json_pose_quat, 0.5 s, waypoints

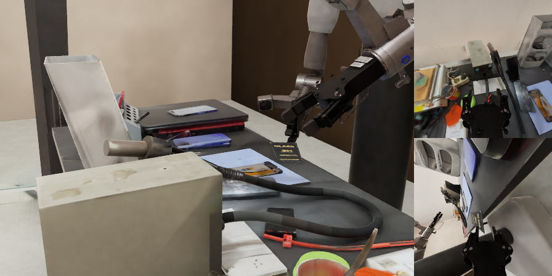R 79 -264 8, 64 64 -43, -30 -31 -90, 37. L 365 236 213, 81 -10 -57, -14 -99 -2, 70. Camera 709 778 384, -33 -90 -30, -94 34 0
{"right": {"position": [0.079, -0.264, 0.008], "rotation": [0.491, -0.783, 0.322, -0.204], "gripper": 0.037}, "left": {"position": [0.365, 0.236, 0.213], "rotation": [0.023, 0.885, -0.065, 0.461], "gripper": 0.070}}

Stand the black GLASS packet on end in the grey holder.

{"right": {"position": [0.099, -0.236, 0.005], "rotation": [0.475, -0.832, 0.184, -0.220]}}
